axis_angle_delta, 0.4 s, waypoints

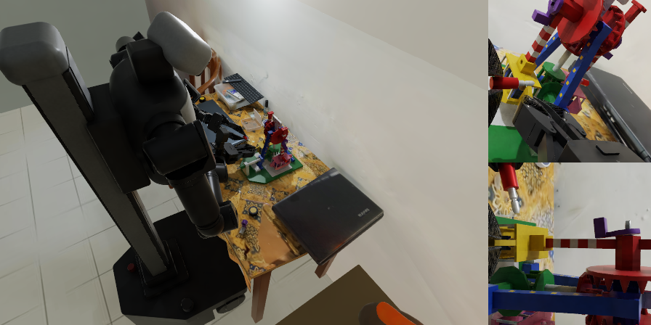R 381 66 64, 95 6 -30, 6 -100 0, 6. L 355 133 99, 64 -70 -32, -64 -25 -73, 11. Camera -62 -707 959, 30 60 -74, 89 -45 0

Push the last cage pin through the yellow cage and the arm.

right position: 0.0 0.0 0.0; rotation: -0.03 -0.99 -0.10 0.1; gripper: 0.0
left position: 7.2 0.2 -1.2; rotation: 0.84 -0.49 -0.25 15.3; gripper: 0.0
